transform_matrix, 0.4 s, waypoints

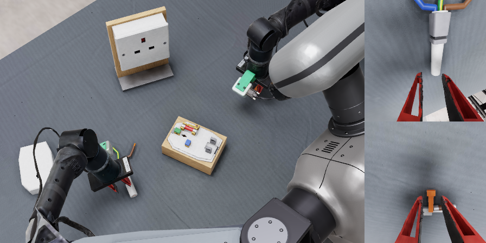R 364 -186 31, -2 0 -100, 99 13 -2, 26. L 384 287 44, -23 -20 -95, -37 -89 28, 29. Camera -28 461 1132, 36 -33 -87, -68 -73 0
right matrix: -0.135 0.991 -0.021 0.364 0.991 0.135 0.001 -0.186 0.004 -0.021 -1.000 0.031; gripper: 0.026
left matrix: 0.902 -0.365 -0.229 0.384 -0.411 -0.889 -0.203 0.287 -0.129 0.277 -0.952 0.044; gripper: 0.029

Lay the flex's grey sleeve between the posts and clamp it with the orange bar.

right matrix: -0.135 0.991 -0.019 0.362 0.991 0.135 0.006 -0.186 0.009 -0.018 -1.000 0.011
left matrix: 0.902 -0.365 -0.229 0.384 -0.411 -0.889 -0.203 0.287 -0.130 0.277 -0.952 0.044; gripper: 0.030
